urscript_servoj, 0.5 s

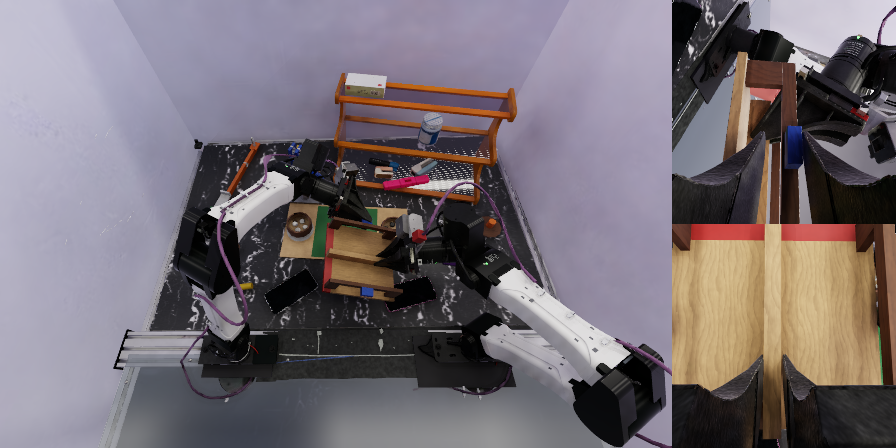R joints 29 52 34 -4 -55 -20, 163 -58 201, 5 97 -22, 100 -5 1, 12. L joints -29 106 85 -35 67 -46, 259 -32 224, -26 -91 -32, 9 -36 93, 26. Camera -117 18 845, 51 3 -86, 0 -100 -4
servoj([0.5107, 0.9093, 0.5852, -0.0755, -0.9667, -0.3426]) # right
rq_move(222) # right
servoj([-0.5081, 1.8543, 1.4808, -0.6097, 1.1683, -0.7992]) # left
rq_move(182) # left

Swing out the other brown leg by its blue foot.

servoj([0.5107, 0.9092, 0.5812, -0.0755, -0.9651, -0.3375]) # right
rq_move(255) # right
servoj([-0.5005, 1.8554, 1.4890, -0.6177, 1.1707, -0.7950]) # left
rq_move(183) # left
